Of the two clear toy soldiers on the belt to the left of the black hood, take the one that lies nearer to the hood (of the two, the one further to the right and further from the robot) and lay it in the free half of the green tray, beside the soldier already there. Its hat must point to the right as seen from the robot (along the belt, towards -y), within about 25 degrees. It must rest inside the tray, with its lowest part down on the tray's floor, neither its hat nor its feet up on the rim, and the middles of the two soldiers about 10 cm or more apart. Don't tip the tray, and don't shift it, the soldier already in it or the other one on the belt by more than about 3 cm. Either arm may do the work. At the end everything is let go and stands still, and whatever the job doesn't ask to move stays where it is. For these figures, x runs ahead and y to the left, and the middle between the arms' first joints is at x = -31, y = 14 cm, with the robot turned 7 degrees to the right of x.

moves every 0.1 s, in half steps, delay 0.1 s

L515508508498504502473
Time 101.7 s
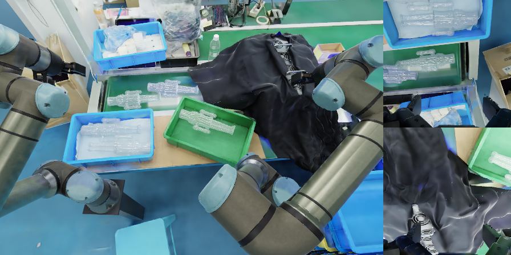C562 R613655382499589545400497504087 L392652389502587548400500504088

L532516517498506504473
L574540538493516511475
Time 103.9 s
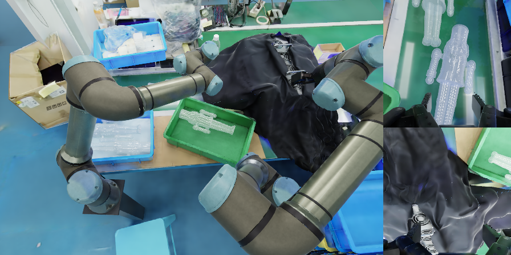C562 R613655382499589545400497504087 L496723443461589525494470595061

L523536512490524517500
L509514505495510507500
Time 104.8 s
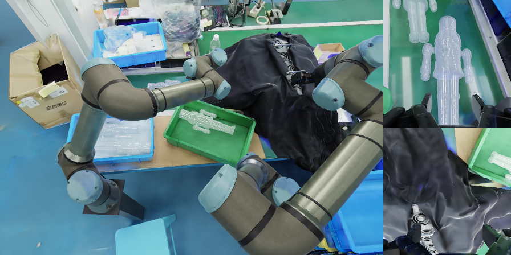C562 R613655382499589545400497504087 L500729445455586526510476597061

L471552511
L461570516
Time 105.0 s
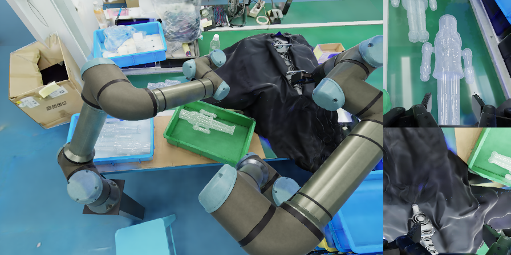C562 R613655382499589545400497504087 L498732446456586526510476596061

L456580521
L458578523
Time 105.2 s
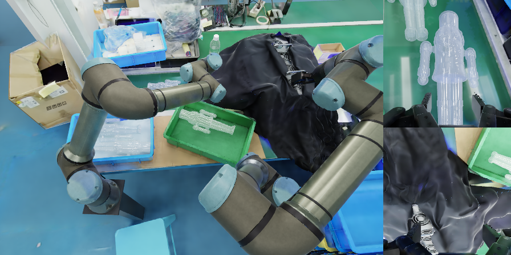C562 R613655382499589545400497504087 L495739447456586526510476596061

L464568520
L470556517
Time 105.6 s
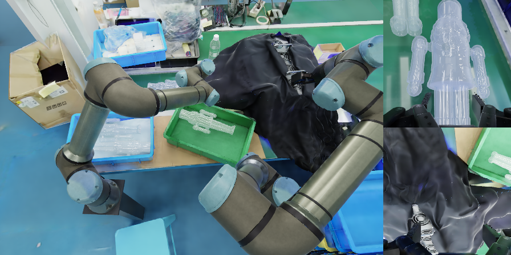C562 R613655382499589545400497504087 L489750451456586526510476596061

L492512503
L496508502
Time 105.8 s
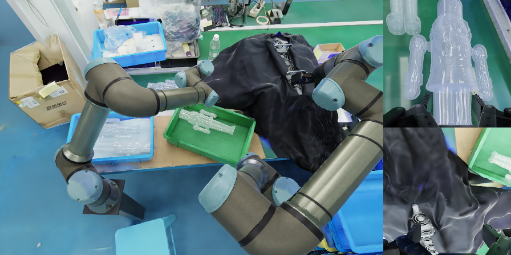C562 R613655382499589545400497504087 L488752451456586526510476596061

L498502500
hold
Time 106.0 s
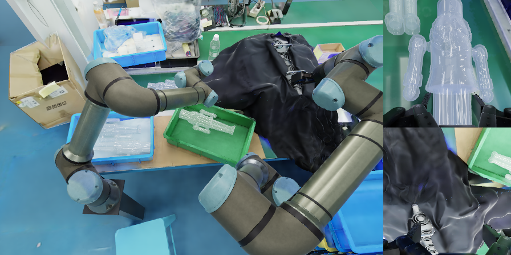C562 R613655382499589545400497504087 L487752451455586526510476597061

hold
hold
L500500500500500500460
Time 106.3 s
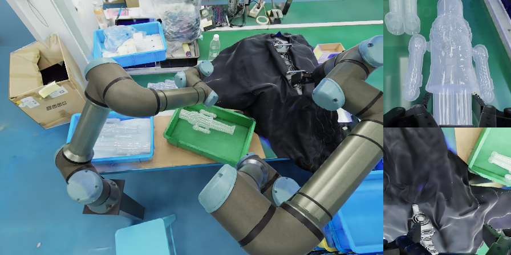C562 R613655382499589545400497504087 L487752451455586526510476597061

L500500500500500500460
L500500500500500500460
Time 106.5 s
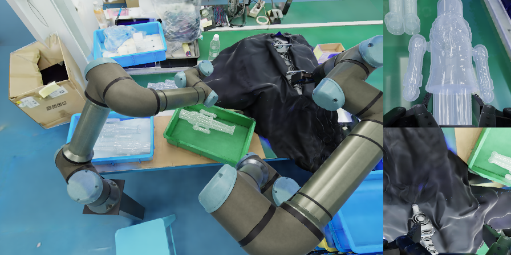C562 R613655382499589545400497504087 L487752451455586526510476597056

L500500500500500500460
L500500500500500500460
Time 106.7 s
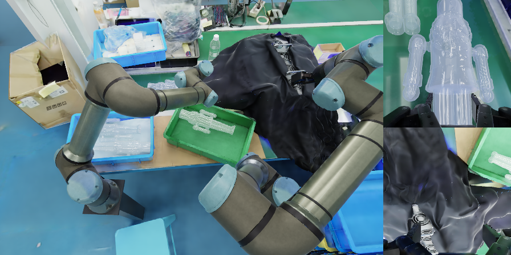C562 R613655382499589545400497504087 L487752451455586526510476597053

L500500500500500500460
L496500504500502502490
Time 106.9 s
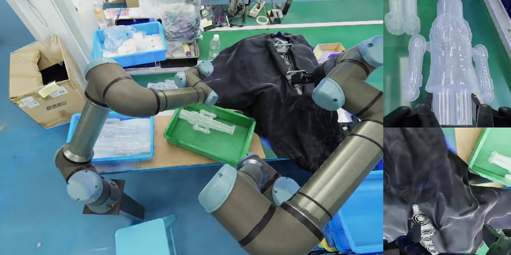C562 R613655382499589545400497504087 L487752451455586526511476597053

L491498509500504504490
L472492521503512514490
L459486530504518522490
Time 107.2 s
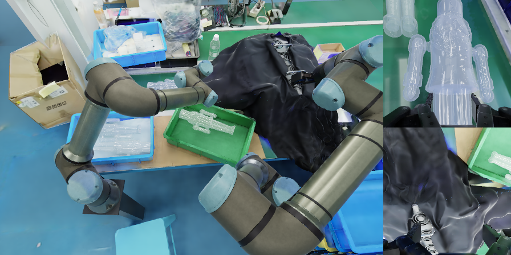C562 R613655382499589545400497504087 L486752452454585527513476596053

L438464527504516520490
L425446518501510512490
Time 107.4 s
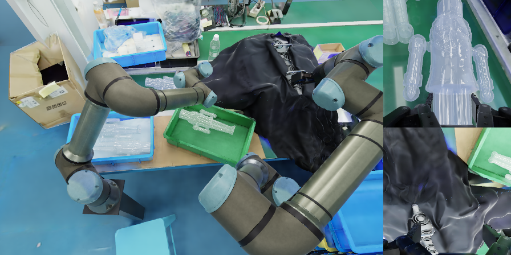C562 R613655382499589545400497504087 L482750455450581531520476595053

L435420491498478498490
L457406472497452488490
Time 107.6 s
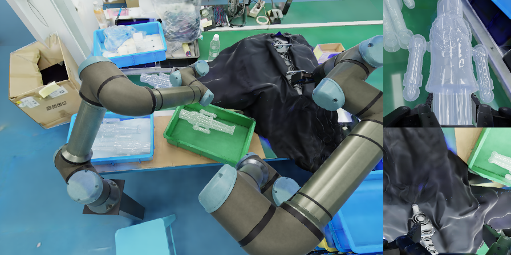C562 R613655382499589545400497504087 L475745456448579532522476595053

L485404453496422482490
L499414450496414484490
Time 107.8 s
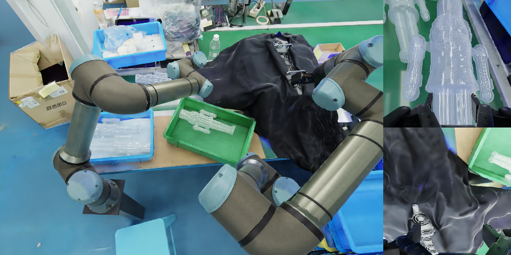C562 R613655382499589545400497504087 L471737453446582521503477597051

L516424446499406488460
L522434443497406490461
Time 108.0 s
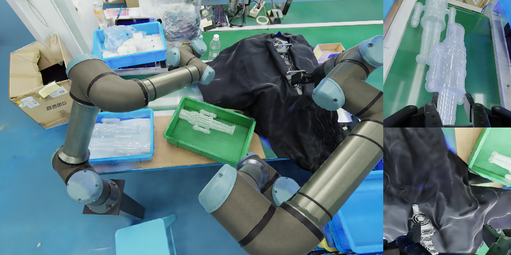C562 R613655382499589545400497504087 L472728448447585505474479594034

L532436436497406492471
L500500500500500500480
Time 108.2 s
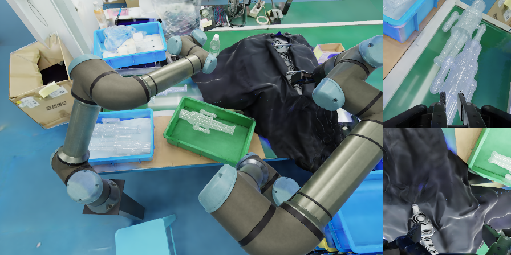C562 R613655382499589545400497504087 L474722443451586488447481582014

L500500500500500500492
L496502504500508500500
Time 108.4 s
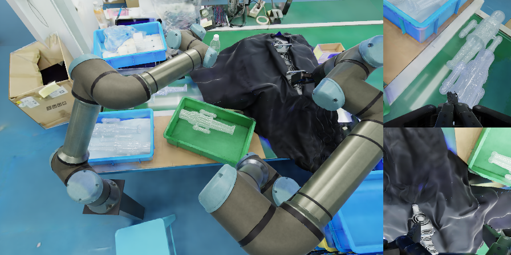C562 R613655382499589545400497504087 L474722442451586486444481580000

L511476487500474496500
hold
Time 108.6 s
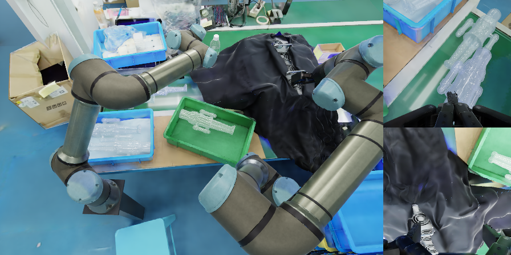C562 R613655382499589545400497504087 L475720441453587484440481578000

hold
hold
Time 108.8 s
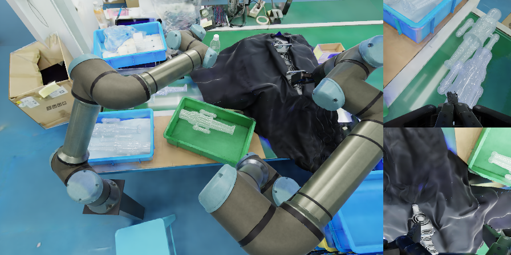C562 R613655382499589545400497504087 L475720441453587484440482578000

hold
L509502507496510500540
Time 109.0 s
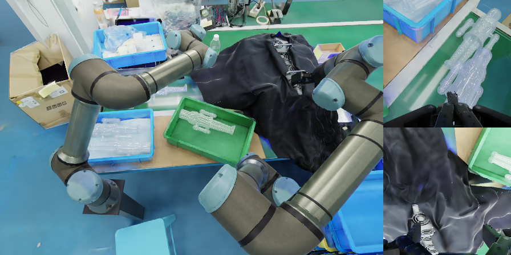C562 R613655382499589545400497504087 L475720441453587484440482578000

L516504514494520499540
L531514527485546495540
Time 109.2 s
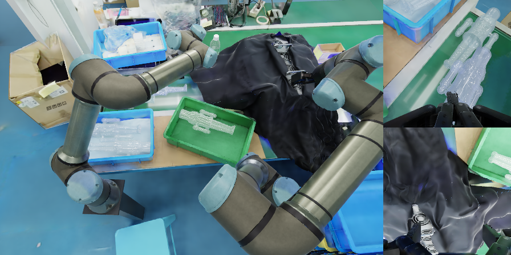C562 R613655382499589545400497504087 L475721442452586485443483580008

L538520534479564492540
L536526532477570490540
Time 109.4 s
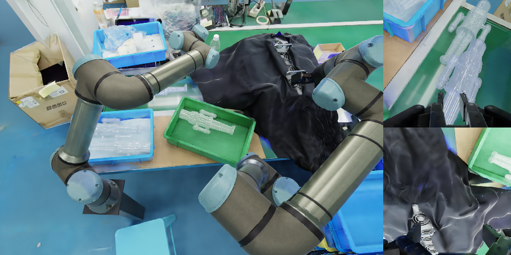C562 R613655382499589545400497504087 L478722445451587488456488589031

L527526523479562490531
L515522510485544494519
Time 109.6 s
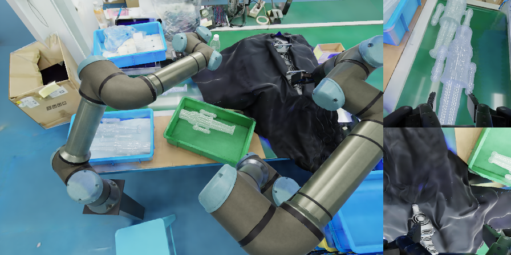C562 R613655382499589545400497504087 L481724448452587492476496597055

L509514505490530497508
L502508502496512500500
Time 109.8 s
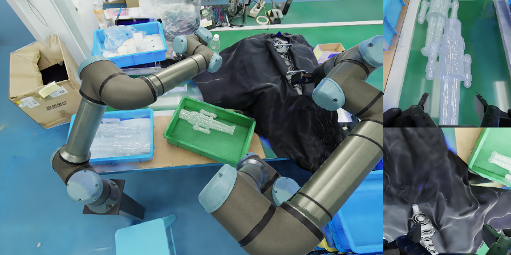C562 R613655382499589545400497504087 L482726449453588494490501599068

hold
hold
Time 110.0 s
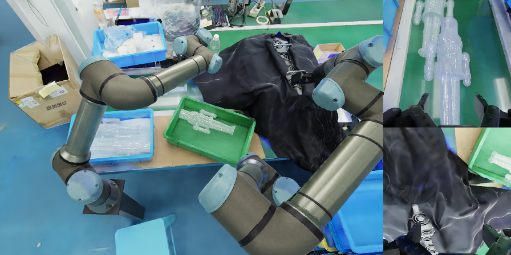C562 R613655382499589545400497504087 L482727449453588495493502600068

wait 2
L496512498502500498500
L488524497
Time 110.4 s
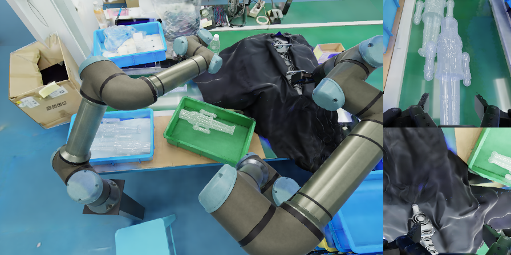C562 R613655382499589545400497504087 L482727449453588495493502600068

L473550495504500500500
L463564496506500499500
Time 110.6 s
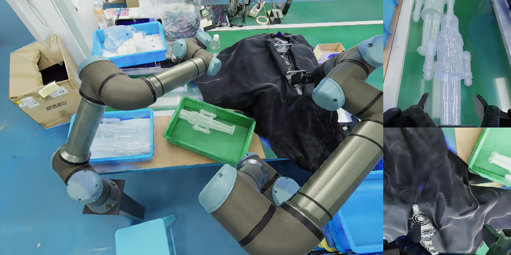C562 R613655382499589545400497504087 L481730448453588496493501600068

L455578497
L456576499
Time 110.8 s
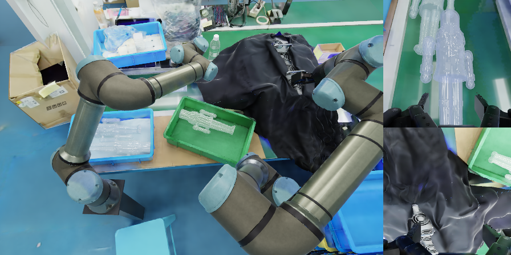C562 R613655382499589545400497504087 L478737448453588497494500600068

L464562500
L470554499
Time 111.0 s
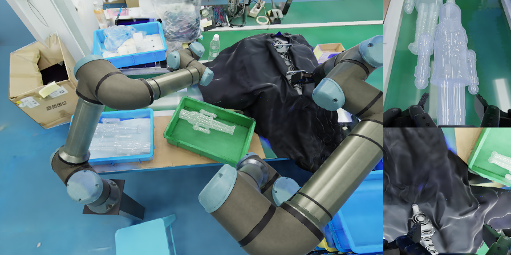C562 R613655382499589545400497504087 L474744448453588498493499600068

L478536498
L484526500
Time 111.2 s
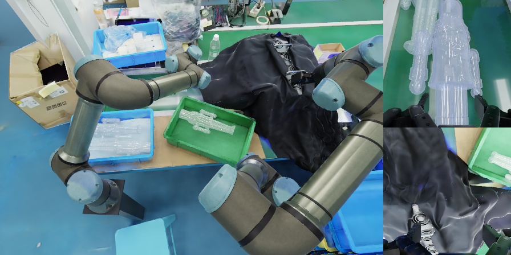C562 R613655382499589545400497504087 L472748448453588498494499600068

L492510499
L496506500
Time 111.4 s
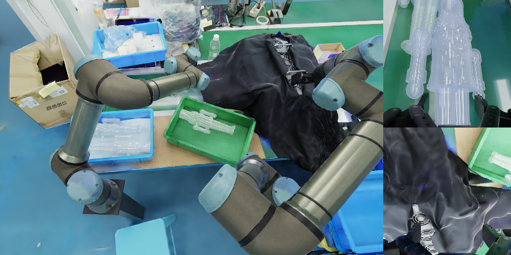C562 R613655382499589545400497504087 L471750448453588498494499600068

hold
hold
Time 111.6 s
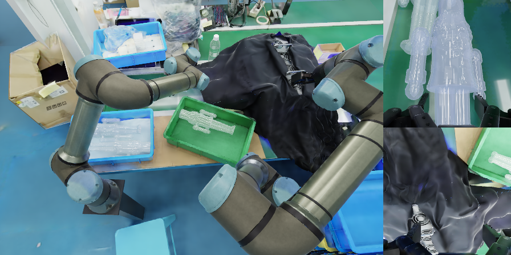C562 R613655382499589545400497504087 L470751448453588498493499600068

hold
L498500500500500500460
L500500500500500500460
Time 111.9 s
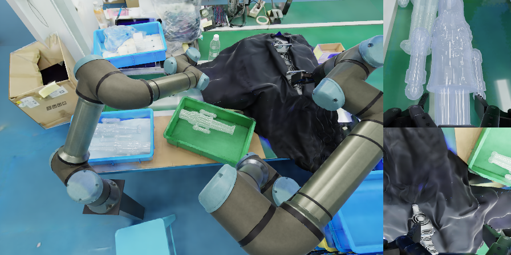C562 R613655382499589545400497504087 L470751448453588498493499600068

L500500500500500500460
L500500500500500500460
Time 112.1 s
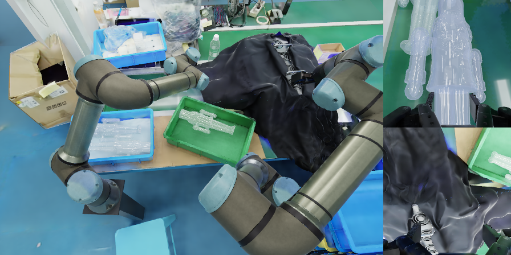C562 R613655382499589545400497504087 L470751448453588498494499600050

L500500500500500500460
L500500500500500500460
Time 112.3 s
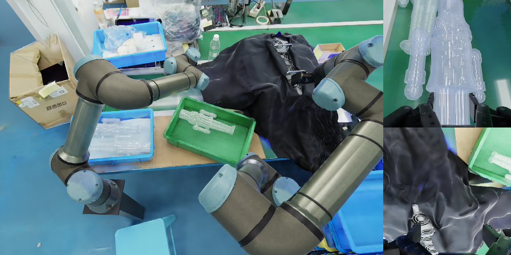C562 R613655382499589545400497504087 L470750448453588498494499600049

L500490500500500500460
L502482502
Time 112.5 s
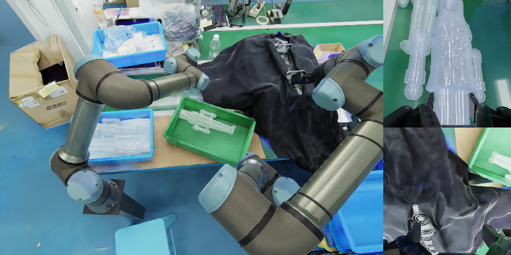C562 R613655382499589545400497504087 L470750448453588498494499600049

L504448504
L511418507
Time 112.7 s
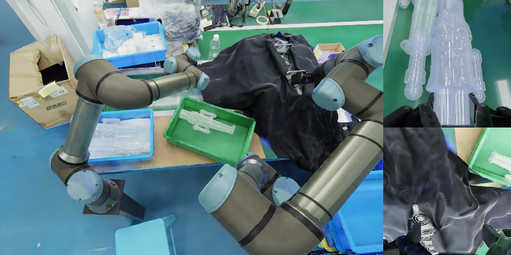C562 R613655382499589545400497504087 L470749448453588498494499600049

L517386494502488498490
L522374482502476498490
